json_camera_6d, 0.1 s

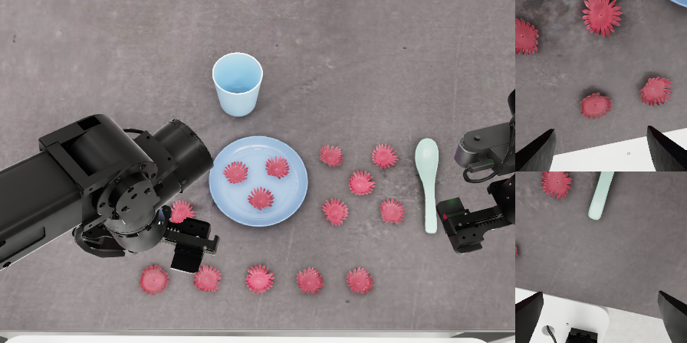R 282 72 629, -2 42 91, 97 -23 13, 87. L -131 98 642, -3 42 91, 97 23 -8, 68. Camera 730, 2 -42 -91
{"right": {"position": [0.282, 0.072, 0.629], "rotation": [-0.259, -0.877, 0.405, 0.966, -0.225, 0.129], "gripper": 0.087}, "left": {"position": [-0.131, 0.098, 0.642], "rotation": [0.237, -0.879, 0.413, 0.971, 0.226, -0.076], "gripper": 0.068}}

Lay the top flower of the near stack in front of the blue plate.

{"right": {"position": [0.282, 0.072, 0.628], "rotation": [-0.258, -0.877, 0.405, 0.966, -0.226, 0.128], "gripper": 0.088}, "left": {"position": [-0.159, 0.094, 0.635], "rotation": [0.250, -0.874, 0.417, 0.968, 0.240, -0.077], "gripper": 0.069}}
